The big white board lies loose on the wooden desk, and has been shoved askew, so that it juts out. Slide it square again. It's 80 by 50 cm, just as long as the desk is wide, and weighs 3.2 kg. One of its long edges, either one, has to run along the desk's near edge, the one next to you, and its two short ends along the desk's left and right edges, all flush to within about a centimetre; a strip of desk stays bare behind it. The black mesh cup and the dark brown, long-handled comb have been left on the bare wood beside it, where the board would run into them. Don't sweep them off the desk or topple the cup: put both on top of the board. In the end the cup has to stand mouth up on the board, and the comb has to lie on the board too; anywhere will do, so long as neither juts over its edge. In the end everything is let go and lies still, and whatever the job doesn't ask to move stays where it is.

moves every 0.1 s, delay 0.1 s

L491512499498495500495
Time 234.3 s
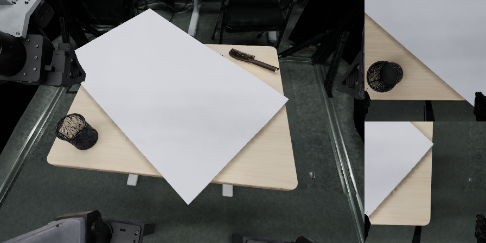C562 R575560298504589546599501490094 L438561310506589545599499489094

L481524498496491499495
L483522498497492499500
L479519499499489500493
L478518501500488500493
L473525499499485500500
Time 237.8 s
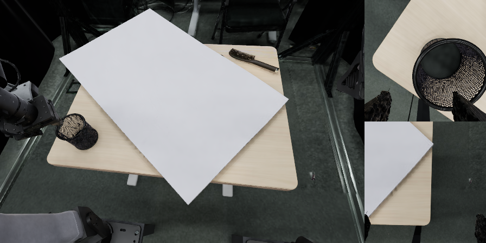C562 R575560298504589546599501490094 L402608306490598517586500551056

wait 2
L499511501500500500495
L496521502500500500495
L495528503500499500490
L493526506501499501491
L492519509503500502495
L492511510504500502500
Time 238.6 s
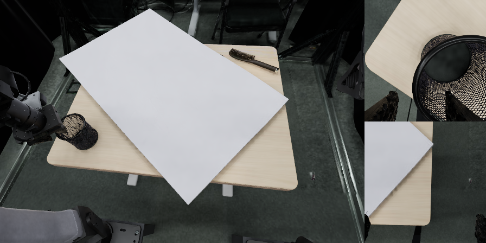C562 R575560298504589546599501490094 L402617304492599514586500552044

L493508509503500502495
L494508508503500502495
L496509506
L497509504
L496507504
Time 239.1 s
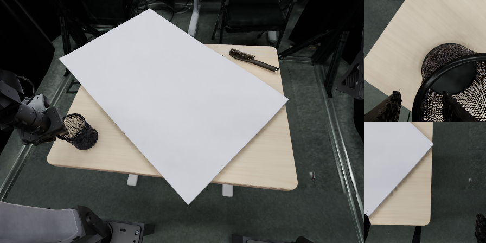C562 R575560298504589546599501490094 L401622306491598515585500552039

L495507505
L496506504
L497504504501500501495
L498501503501501501495
L498500503501501501490
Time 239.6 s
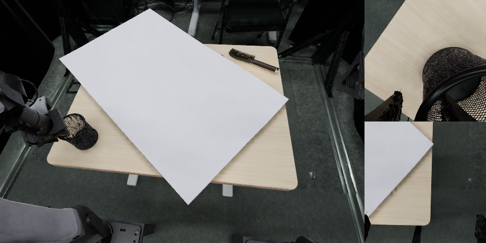C562 R575560298504589546599501490094 L400625307490598516585500553035

L499499502501501501490
L499499502501501501490
L499500501500501500490
L500499501500500500490
L500500501500500500491
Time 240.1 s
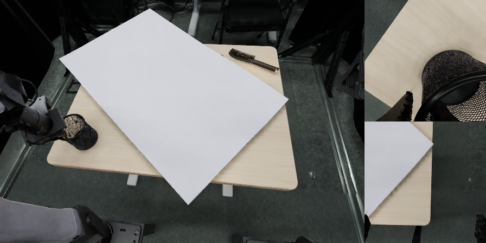C562 R575560298504589546599501490094 L399625307490598517585500553016

L500499501500500500493
L500499501500501500494
L501499501500501500495
L501499501500500499495
L501499501501500499505
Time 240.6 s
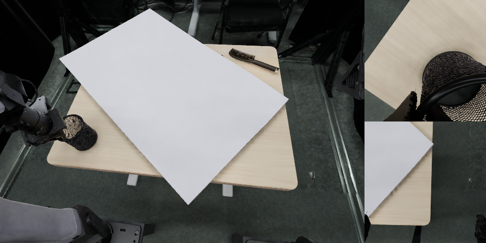C562 R575560298504589546599501490094 L399625307489598516585501553011

hold
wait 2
L500483501
L500467500
L506449508500502500500
L513437513500504500500
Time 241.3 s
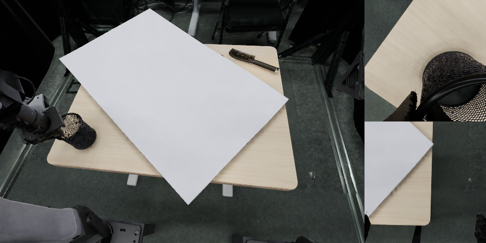C562 R575560298504589546599501490094 L398621308489598516585501553011

L525451519500508500500
L536471521499510499500
L541489520497510498500
L529494513497506498500
L525495518498506499500
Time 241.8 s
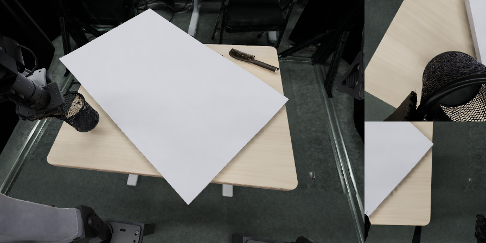C562 R575560298504589546599501490094 L407609318490598519591501542011

L526496522498507500500
L532495530499509500500
L526495523499507500500
L524495521499506500500
L525495522499506500500
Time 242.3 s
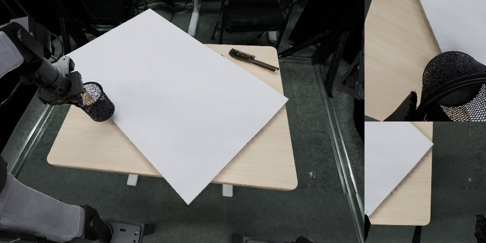C562 R575560298504589546599501490094 L417609328494598520595500531011

L531496529499509500500
L526497522499507500500
L525497520498507500500
L526496521498507500500
L531496528499509500500
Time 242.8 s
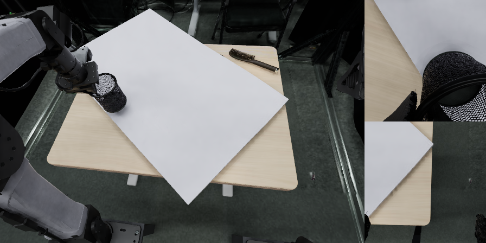C562 R575560298504589546599501490094 L425609339496598520598500520011

L527497521499508500500
L523503514498507500500
L517507510497506500500
L517509511498506500500
L517508510498506501500
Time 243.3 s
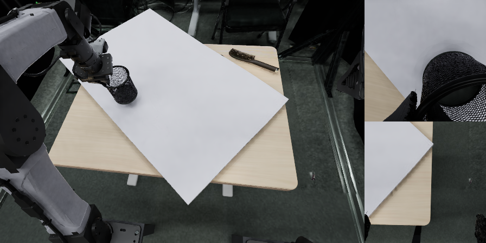C562 R575560298504589546599501490094 L433611348497598520599500512011

L513507507499505501500
L509505506500504501500
L506505504501503501500
L506506505501503501500
L506508505501503501500
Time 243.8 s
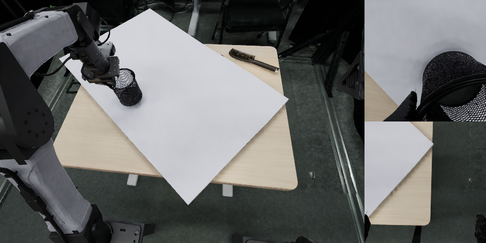C562 R575560298504589546599501490094 L436615349498598518600500509011

L506512504
L507513503
L507512501
L507509501
L506506501
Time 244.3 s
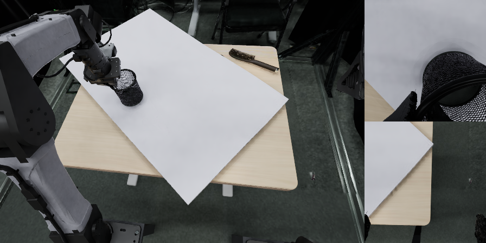C562 R575560298504589546599501490094 L436617350498598518600500509011

L506505501
L506505501
L506505500
L505505500
L503504500
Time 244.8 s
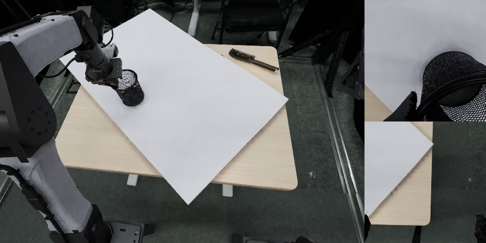C562 R575560298504589546599501490094 L437618350498598519600500508011

hold
hold
hold
hold
hold
R499508512500495497500 L500500499500500500535
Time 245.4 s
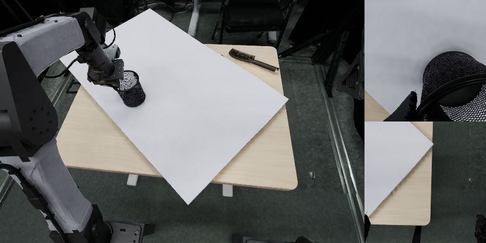C562 R575560298504589546599501490094 L438619350498598519600500507011

R498517525500491495500 L501500500500500500535
R500517524500492495500 L500500500500500500519
R500521531500489493489 L501489498
R501520535502487491489 L501478496
R500523541502485489494 L501468494
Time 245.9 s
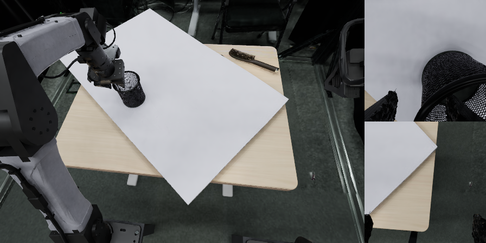C562 R574566304502589545600499498087 L438619350498598519600501507045

R501518532502488491500 L501468495
R502517533503488490493 L498456494
R503517535503487489493 L497446490
R501522541503485488500 L495435489
R501519532502489491500 L495445488
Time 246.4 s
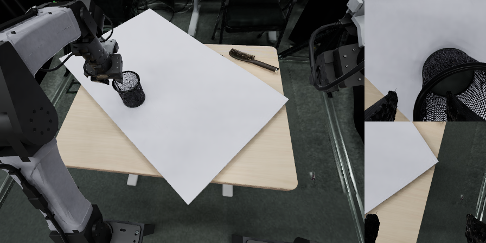C562 R573574316503589546599490513078 L438612351498598518600501506045

R501520532502488491493 L490458489503497496500
R501518535503487490493 L485471490504494492500
R500523541502485489500 L481476495506491488500
R500519532502488491500 L484477496507492490500
R500518533502488490493 L485480499508492488505
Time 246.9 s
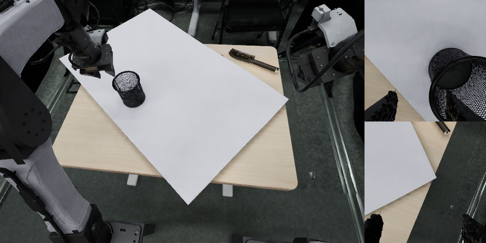C562 R572584328503589546594483528072 L433605350501598520599497511045

R500515536504486489493 L486483505511492486505
R499521542503484489500 L483486511513490484500
R500515534503488491500 L484484510512491488500
R500510536504488490493 L485483513513491488500
R500507540506486489493 L486483515514491486500
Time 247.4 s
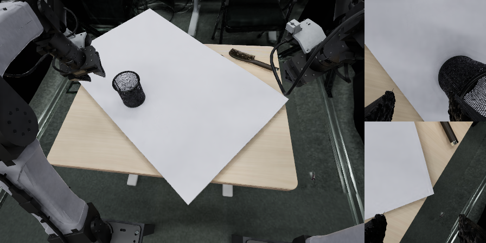C562 R572594338503590544588476542064 L425607351509596525597485520050

R499511547506484489500 L482486516514490484500
R499511536504488491500 L484485512512491487500
R499513535504488491493 L484487514512491487506
R499511538504486490493 L486492515511491485506
R498514546505484489500 L482494516512490483500
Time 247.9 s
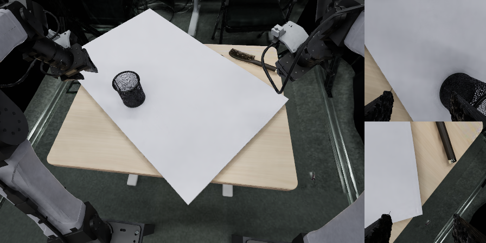C562 R571601349504589546578469554054 L419607354517592536592472526054

R498511536504488491500 L484496513509491486500
R498514534503487491493 L483501513509491486500
R498514537503486490493 L484503515509491484500
R498517546504484489500 L481504517510490483500
R497515534503488491500 L483501513508491486500
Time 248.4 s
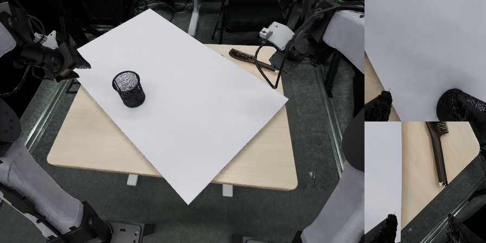C562 R571608362504587548566461565047 L411608358524585546585459532056

R497518531502487491494 L481500514509491485506
R497518532502486490494 L481499516511491483506
R498518537503486490500 L478500517512490483500
R498527535502489492500 L470503519513488480500
R498533532501493494500 L467503521514487478500
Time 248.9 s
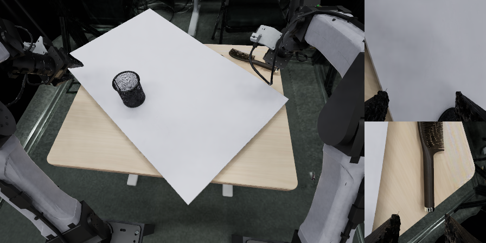C562 R571616374504586550552455573041 L403611362529578556574445538061

R498524524502496496500 L463503524516486477505
R498513515502497497500 L461500525517485476505
R498501509502498497500 L460495527519485477506
R498496509503498498500 L460492528520485477500
R498497509503499498500 L459490528520486477500
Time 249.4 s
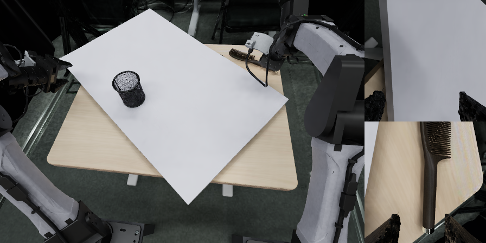C562 R571624379504587549548455575041 L388619369532563571550425544068

R498498508502499498500 L460489527520487478500
R498500507 L469483521517491484500
R498502504 L470478520517492487505
R500505500 L472473520517493489505
R501505499 L471476519517493490500
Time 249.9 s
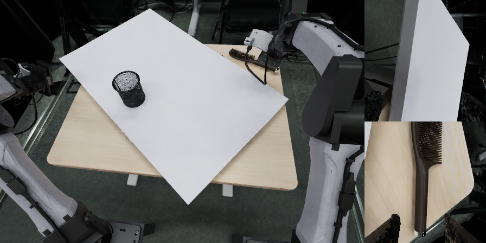C562 R570623381505585552546452575041 L378625375530547583525412540073

R501503499 L473480515514494490500
L479481510512497493500
L481479509511498494500
L483477508511499496500
L482479508510498496500
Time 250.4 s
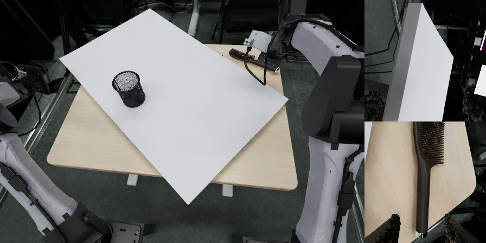C562 R570623381505586551546452575041 L372625379526537589512407535074

L482482506510498496500
L482484506509498496500
L482484506509498496500
L484483505509499497500
L486481504508500498500
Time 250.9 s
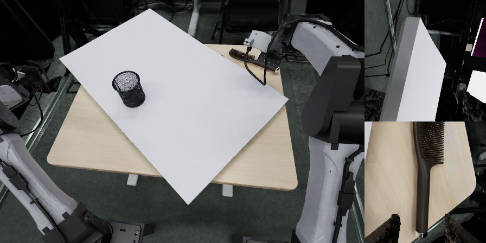C562 R570623381505586551546452575041 L369626381524532592506405532074

L488481502507501499500
L490481502507502500500
L491482501507502501500
L491483501507502501500
L492486500505501501500
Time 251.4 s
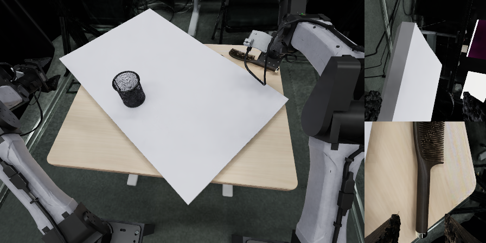C562 R570623381505586551546452575041 L367624382524529593504404529074

L495491500503501500500
L500496500
L502500501
L502502501
L501502501
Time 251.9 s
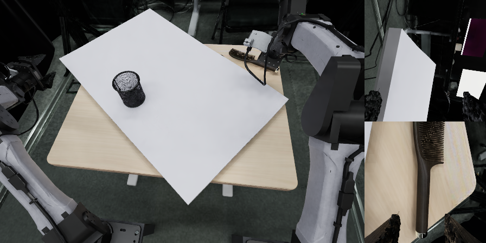C562 R570623381505586551546452575041 L365621382525525594505403525074

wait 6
R498511505500501501500
R497521508500502502500
R496523509
R496523511
R496514514502502501500
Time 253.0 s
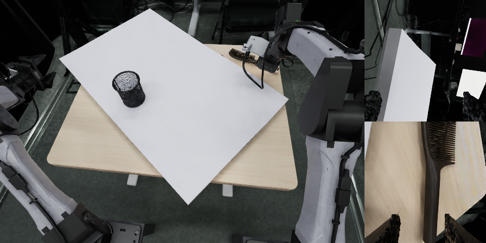C562 R570631381505587549547455576041 L365621382525525594505403525074

R496505518504502501500
R496498516505501501500
R496497514504501501500
R496498513504501501500
R496501513503501501500
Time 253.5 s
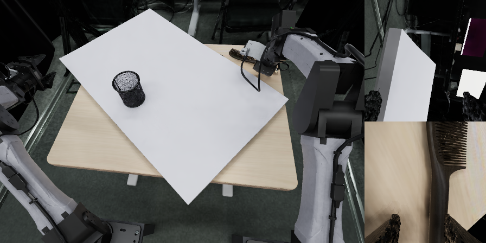C562 R570636384505587549548455575041 L365621382525525594505403525074

R496504512
R496503512
R496502510
R496502507
R495502504
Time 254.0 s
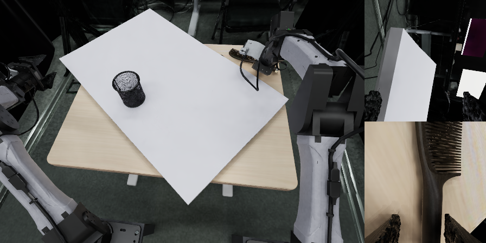C562 R571637387505586551548453574041 L365621382525526593504403525074

R496502503
R495502503
R495502503
R495502502
R496502500
R497502499
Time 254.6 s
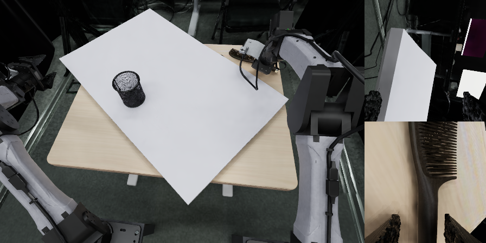C562 R570637388505585552548452573041 L365621382525526593504403525074

R497502499
R498502498
R499502497
R500502497
R500502497
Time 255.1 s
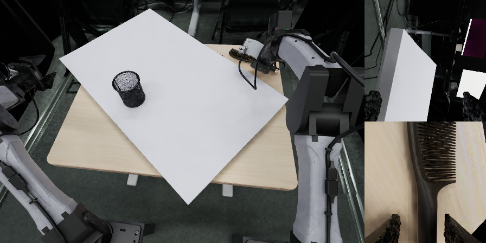C562 R570637389505585552549452573041 L365621382525526593504403525074

R500502497
R500502498
R500502498
R500502498
R500502498
R500502498
R500502498
R500502498
R500502498
R500502498
R500502498
R500502498
R500502498
R500505498499500500495
R500509498499500500495
R501509499500500500491
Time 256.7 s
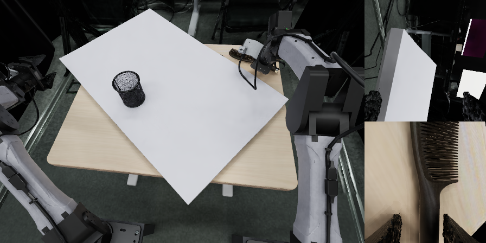C562 R569638388505586552549453574038 L365621382525526593504403525074

R501510499500500500491
R501509500500500500491
R501508499499500500491
R500508497499500500491
R499509496498499500491
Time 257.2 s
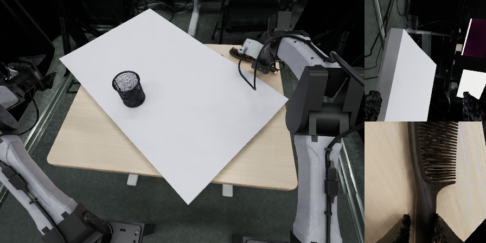C562 R570638389506584554548451572022 L365621382525526593504403525074

R499509495498499501491
R498509495497499501491
R498509495497499501495
R498509495497499501495
R498508495497499501495
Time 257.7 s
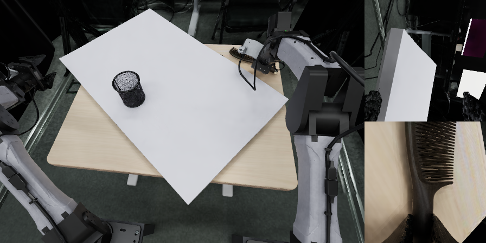C562 R570638390506584554548450572018 L365621382525526593504403525074

R498508495497499501506
R498495496
R498482497499499501500
R499469497
R499456499501500501500
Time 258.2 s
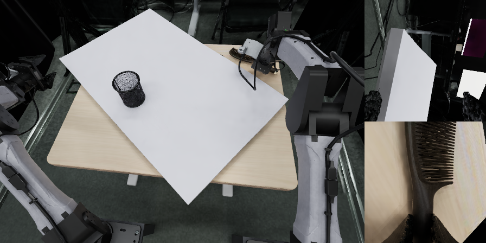C562 R570638389506585553549451573018 L365621382525526593504403525074

R499449501503500500500
R500443508507500500500
R501444513510500500500
R501445516512500499500
R502447520514500499500
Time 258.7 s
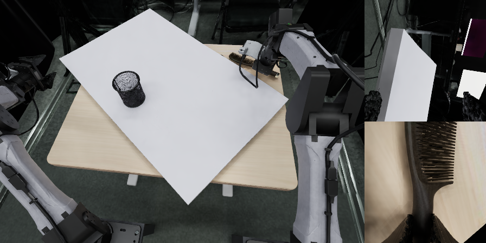C562 R569637384505590544549460577018 L365621382525526593504403525074

R502446521514500499500
R502446521514500499500
R502446521514500499500
R502449521514500499500
R502455518513500499500
R502462515511500499500
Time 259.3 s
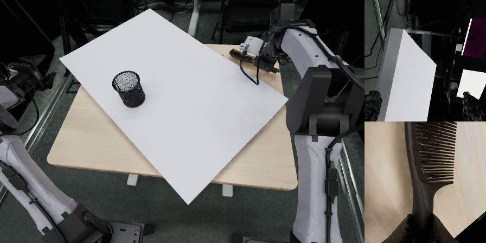C562 R569632385505588546549457576018 L365621382525526593505403525074

R501474512509500499500
R501489509506500500500
R501501505
R501508501
R500510499
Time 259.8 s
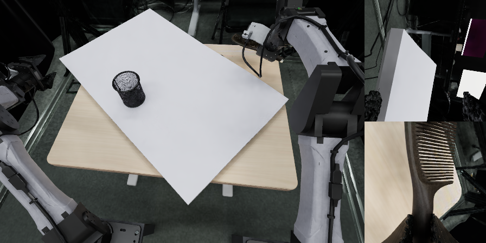C562 R570621389506583555549449571018 L365621382525526593505403525074

R500510498
R500511497
R500511497
R501509497
R501505498
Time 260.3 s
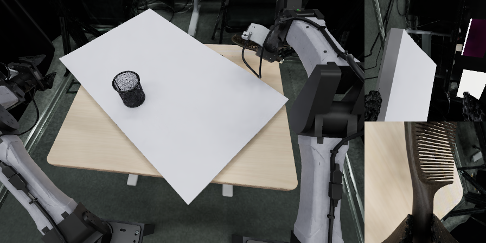C562 R569622389505583555549449571018 L365621382525526593505403525074

R500505499
R499505499
R500505499
R500505499
R500505499
R500504499
R488501492
R476496485498500500500
R465492478
R457471482503500499500
R459454489508502498500
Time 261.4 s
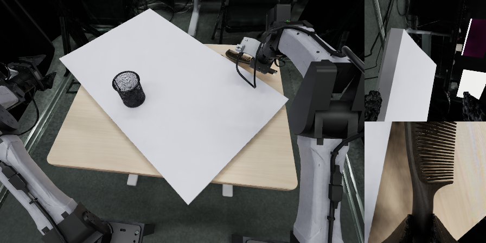C562 R563632381503589545547459578018 L365621382525526593505403525074

R463452493510503498500
R469462490509505498500
R473474486506506498500
R472483484505506498500
R471485485505506498500
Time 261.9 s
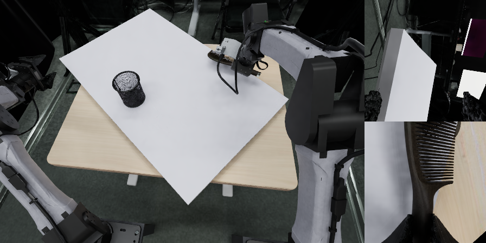C562 R545626374501588547546458578018 L365621382525526593505403525074

R473483486506505498500
R484478495507505498500
R492481499508506498500
R497485502508506498500
R498490500507506497500
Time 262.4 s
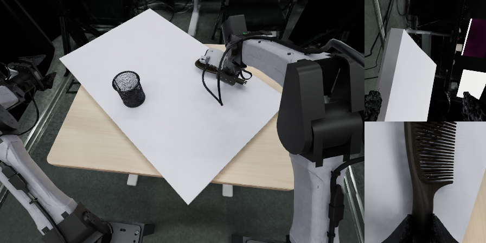C562 R534629368501589546546459579018 L365621382525526593505403525074

R499488502507505497500
R498487504507504498500
R500487505507504498500
R503489505507504498500
R503491504506504498500
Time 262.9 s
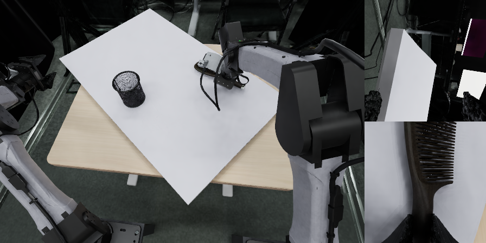C562 R533632367502588547547458578018 L365621382525526593505403525074

R503494502505504498500
R503497501504504497500
R503498500503503497500
R504498499502503497500
R504498498502503498500
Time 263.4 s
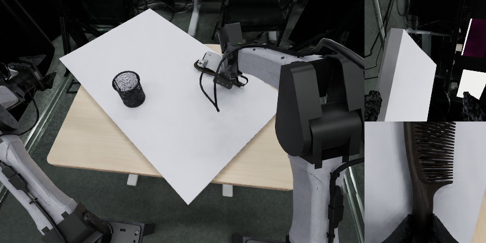C562 R533632368502586550547455576018 L365621382525526593505403525074

R504498497501503498500
R504498497501503498500
R504498497501503498500
R504498497501503498500
R504498497500503498500
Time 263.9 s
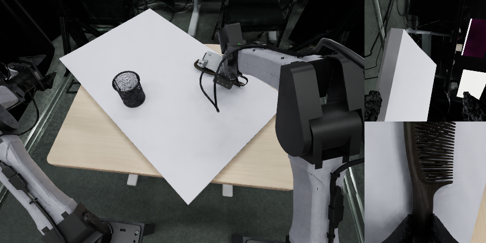C562 R533632369502586551547454575018 L365621382525526593505403525074

R504498497500503498500
R503498497
R503498497
R503498497
R502498498
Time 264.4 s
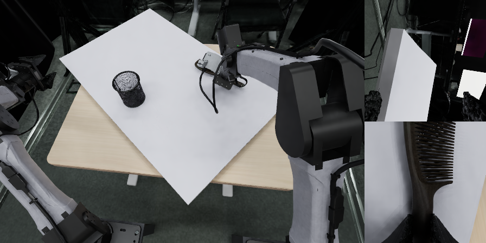C562 R533632368504585552548453574018 L365621382525526593505403525074

R501498498
R501498499
R500498499
hold
hold
